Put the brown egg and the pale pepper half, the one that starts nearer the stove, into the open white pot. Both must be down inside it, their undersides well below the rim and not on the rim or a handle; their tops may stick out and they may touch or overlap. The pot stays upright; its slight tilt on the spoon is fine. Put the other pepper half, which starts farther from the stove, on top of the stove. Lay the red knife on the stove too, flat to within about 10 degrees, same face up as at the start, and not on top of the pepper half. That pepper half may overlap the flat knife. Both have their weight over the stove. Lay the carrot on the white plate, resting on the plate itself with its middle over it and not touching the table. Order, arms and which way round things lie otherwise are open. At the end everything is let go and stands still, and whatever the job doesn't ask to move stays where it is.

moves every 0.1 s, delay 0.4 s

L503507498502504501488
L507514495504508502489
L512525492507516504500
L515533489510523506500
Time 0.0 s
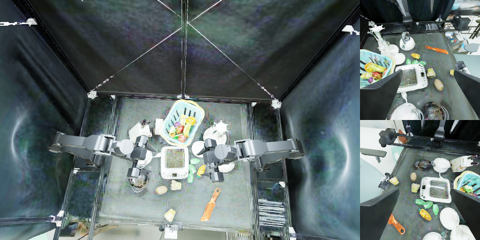C567 R517757302426567489487501599086 L466758305577562485483498402087

L517536488511526507500
L517537488511527507500
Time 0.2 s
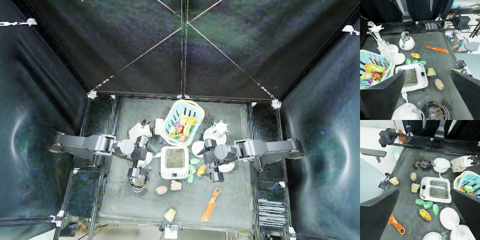C567 R517757302426567489487501599086 L467759305576563484479500402074

L517537488511526507500
L517537488511527507500
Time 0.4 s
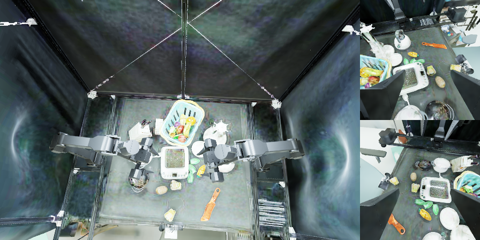C567 R517757302426567489487501599086 L470767303569568476463505407075

L517536488512527506500
L516536489511526507500
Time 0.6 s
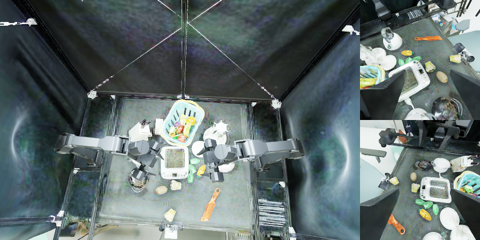C567 R517757302426567489487501599086 L473773301563572470450508414075

L516537489511526507500
L516536488511527507500
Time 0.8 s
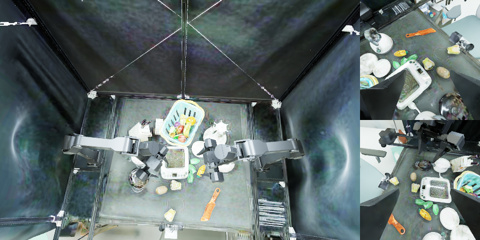C567 R517757302426567489487501599086 L476780298552578465434510425075

L516537489512527507500
L516536489511527506500
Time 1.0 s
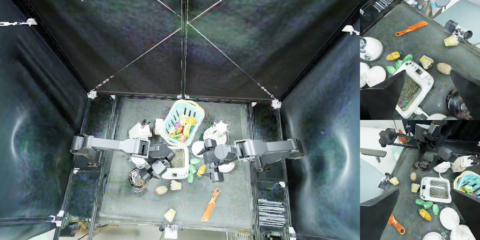C567 R517757302426567489487501599086 L480788296541583462421512440075

L516536490511526506500
L516534491511525506500
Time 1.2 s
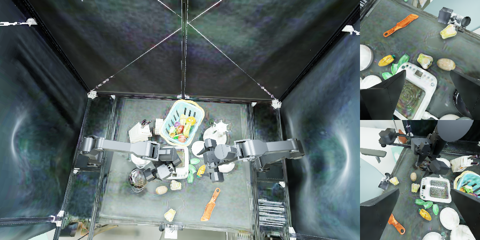C567 R517757302426567489487501599086 L483796294529587461411511456075

L513526492508518505500
L509519494505512503500
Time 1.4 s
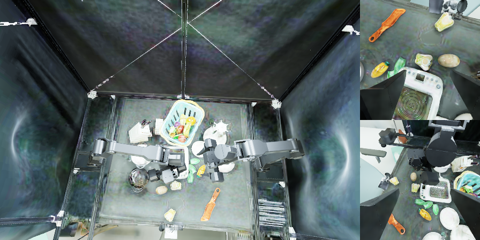C567 R517758302426567489487501599086 L486803292517591463403508475075

L504509497502505501500
L502502499
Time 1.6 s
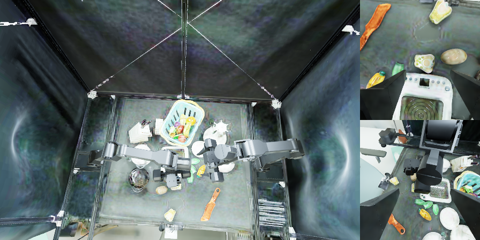C567 R517758302426567489487501599086 L489811290506594467400505494075

hold
hold
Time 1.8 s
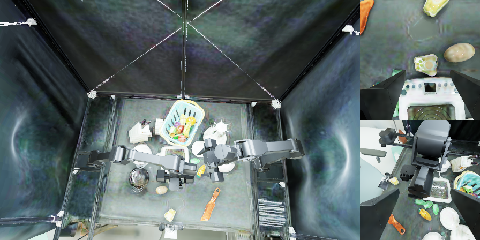C567 R517758302426567489487501599086 L491816288499596472400501506075

hold
hold
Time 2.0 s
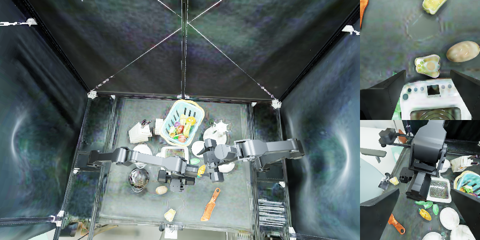C567 R517758302426567489487501599086 L491818288498596473400500510075

L500505500
L499510499
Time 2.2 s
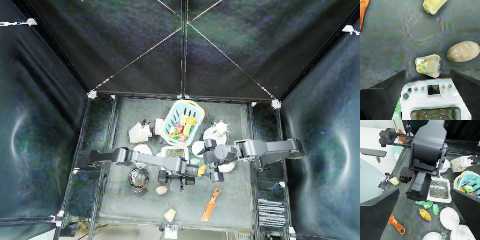C567 R517758302426567489487501599086 L492818288498596473400500509075

L499517498
L500521498501501500500
L500522497
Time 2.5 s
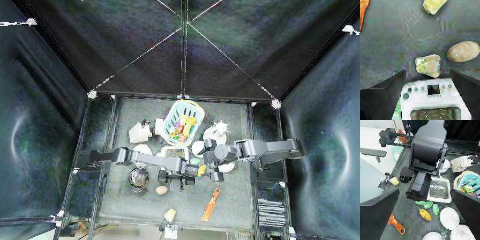C567 R517758302426567489487501599086 L492818288498596473400501509074

L500522497
L500516498
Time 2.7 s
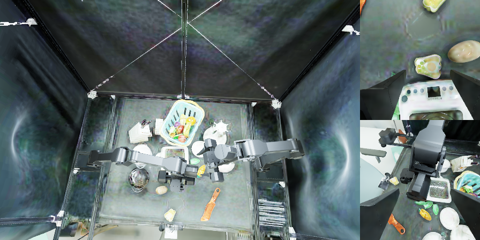C567 R517758302426567489487501599086 L491820287498596473400500509075

L500513498
L500506499
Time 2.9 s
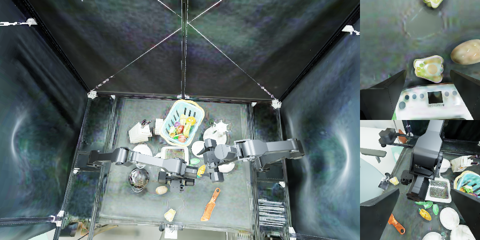C567 R517758302426567489487501599086 L491825287498596473400500510075

L500503499
L500502499500500500468
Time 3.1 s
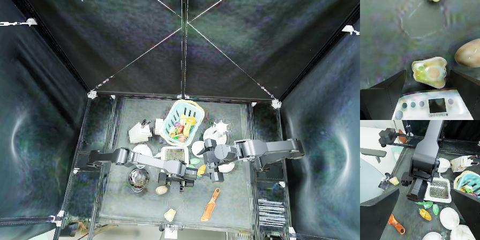C567 R517758302426567489487501599086 L491829286498596473401500510075

L500501500500500500468
L500500500500500500481
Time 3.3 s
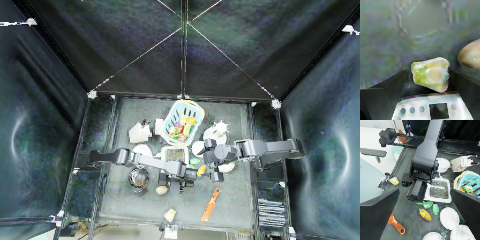C567 R517758302426567489487501599086 L491831286498596473401500510075

L500501500500500500485
L500500500500500500485
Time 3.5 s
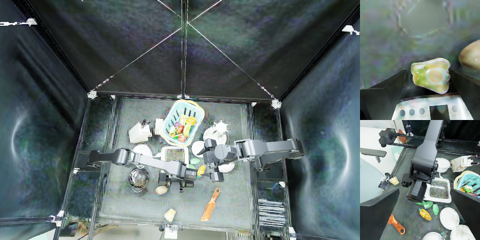C567 R517758302426567489487501599086 L491831286498596473401500510068

L499501500500500501485
L499493502
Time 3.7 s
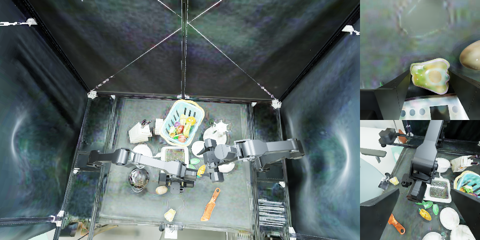C567 R517758302426567489487501599086 L491831286498596473400501510059

L499484503
R501508500502498498465 L495471508501500498490
R502515501504495496465 L490460513503499497490
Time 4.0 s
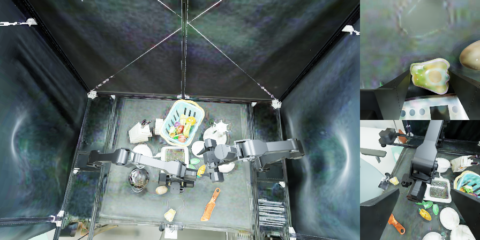C567 R517758302426567489487501599086 L491831286498596473400500510059

R503528501509490490480 L476462523505499496490
R503536502512487487500 L463469533507499495490
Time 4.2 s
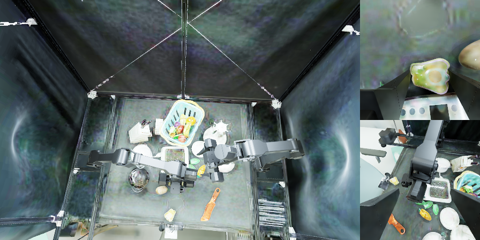C567 R517758302426567489487501599086 L491830286497596473400500510059

R504541502515484484500 L454482538508499495490
R504543502515483484500 L452489538508499494490
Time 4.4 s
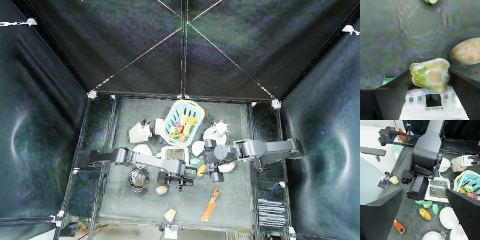C567 R518759302428568489485499599061 L490823288498597474400501510059

R505544503515483484500 L449493539507499495490
R504544503515483484500 L449493539507499495490
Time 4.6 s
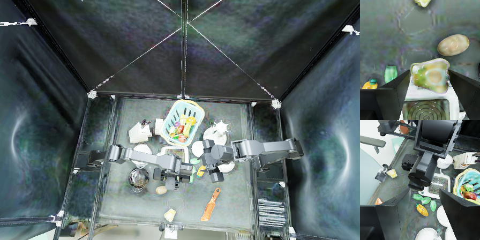C567 R518765302434574489477494597050 L484815293501598478400503509059

R504544504516483483500 L449494539508499495490
R505544504516483483500 L450495539508499494490
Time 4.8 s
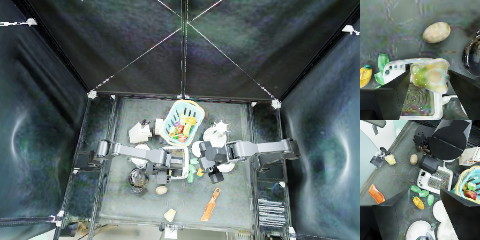C567 R519776303447584490462487592051 L472811303506599485401507508059

R505544504515484483500 L456499535507500495490
R505544503515484483500 L462503531506500496490
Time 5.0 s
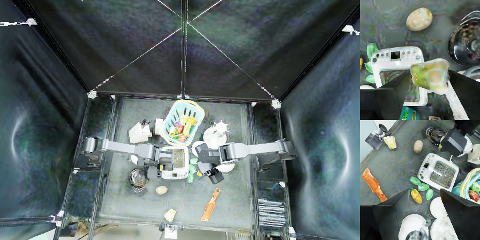C567 R520783303455589492453484587051 L465810309509599488401510508059

R504542503515484484500 L477510518504500497490
R504540503514484485500 L491515509503499498490
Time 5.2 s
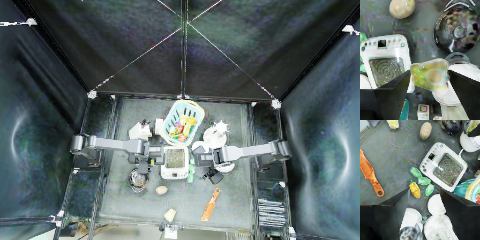C567 R521791303467594497440481578051 L454808316513599493401513508059

R503530503510489489500 L499510502
R503521502506493493500 L500503501
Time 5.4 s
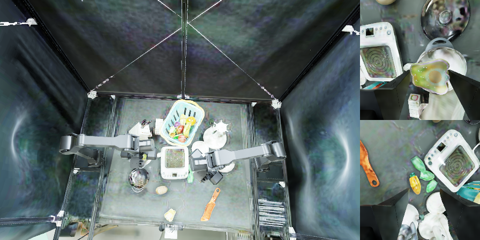C567 R522800304478598504430482569051 L446808323516599498402516509059

R501510501503497497500
R500503500
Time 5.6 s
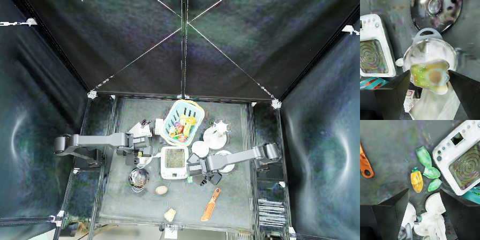C567 R523809304488599512420484558051 L442810327518598500402518510059

hold
hold
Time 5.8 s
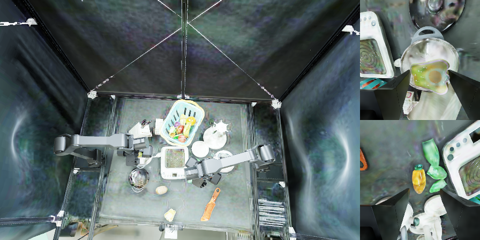C567 R524815305495598518415487551051 L442812327518598501402518509058

hold
hold
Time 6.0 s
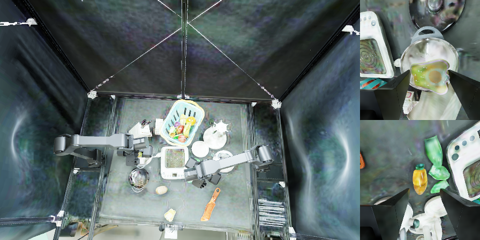C567 R524816305496598518414487550051 L442812327518598501402518509059

hold
R500505501
R500511501
R501519502 L500506501
R502523503 L502510502
R501525503 L502517502
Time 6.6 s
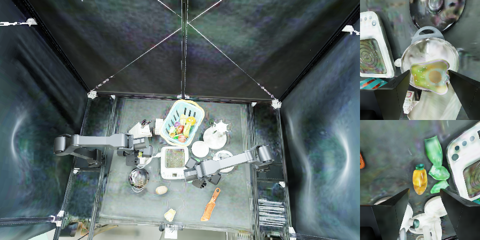C567 R524816305496598519414487550051 L442812327519598501402518509058

R500523502 L503520502
R499517501 L503521501
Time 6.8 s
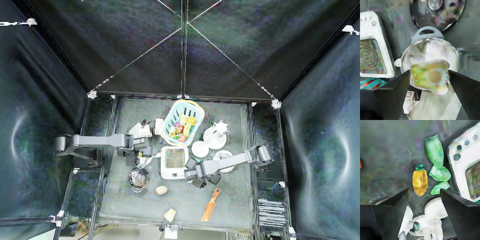C567 R524819305496598518414487550051 L442812327519598501402518509058

R500513501 L503521501
R501507501 L502517501
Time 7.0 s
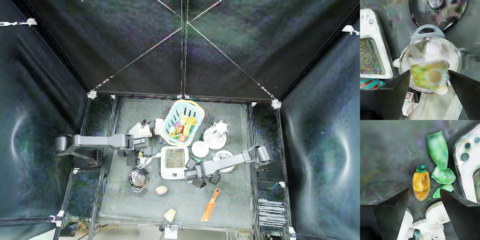C567 R524825306496598519414487550051 L442815328519598501402518509058

R501504501 L502512500
R500502500500500500463 L501506500500501500514
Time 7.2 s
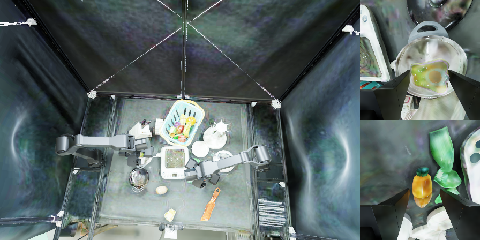C567 R524828306496598519414487550051 L443819328519598501402518509058

R500501500500500500463 L499504500500501500512
R500501500500500499477 L500501499500500499510
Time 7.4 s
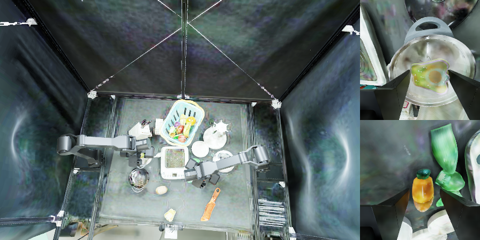C567 R524830307496598519414487550051 L443822328519598501402518509058

R500501500500500499485 L500501500500500500495
R501501500500500500486
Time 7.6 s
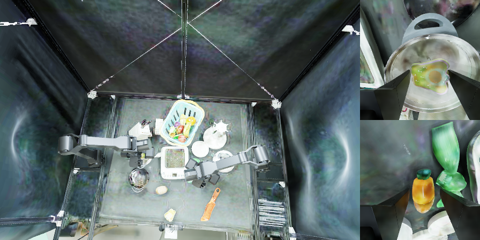C567 R524830307496598519414487550044 L443824328519598501402518509059

R500500500500500500486
hold
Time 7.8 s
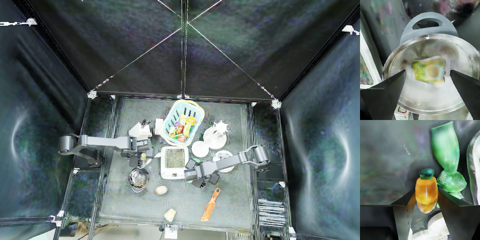C567 R524830307496598519414487550029 L443825328519598501402519510066

hold
hold
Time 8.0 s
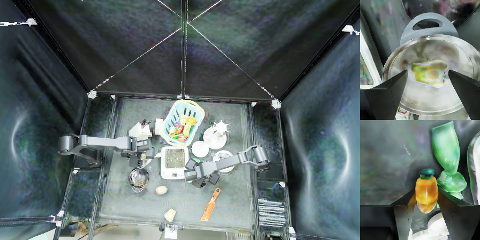C567 R524830307496598519414487550029 L443825328519598501402518510069

hold
hold
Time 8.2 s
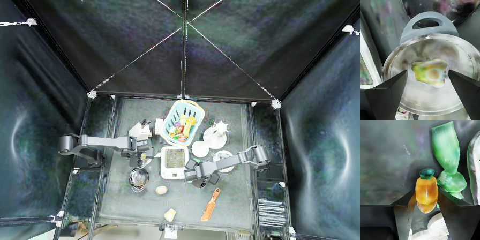C567 R524830307496598519414487550029 L443825328519598501402518510069

hold
R500494500 L499491499
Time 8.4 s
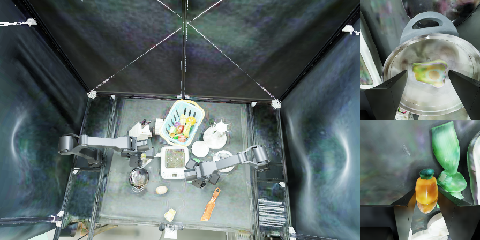C567 R524830307496598519414487550029 L443825328519598501402518510069

R501488499 L498483499
R501477500500496498490 L500469494502507500493
R500470501500492497490 L500462488503514501493
R500471509501482493490 L511469475505523501500
R499476516502475490490 L519481464505528501500
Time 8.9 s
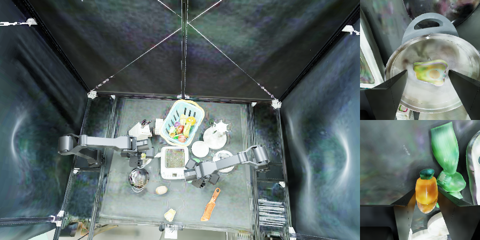C567 R524829307496598519414487550029 L443823328519598501402518510069

R498484523502472488490 L524494458506530501500
R498491527502472488490 L526502458506529501500
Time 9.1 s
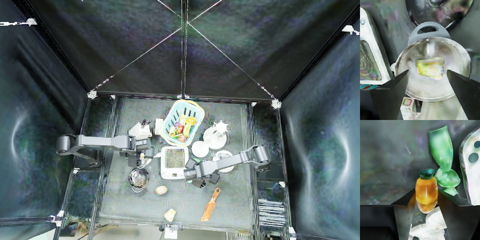C567 R524825307497598519412489547029 L443817326518598501403518516061

R498498529502472488490 L526507458506529502500
R498501529502471488490 L526507458506530502500
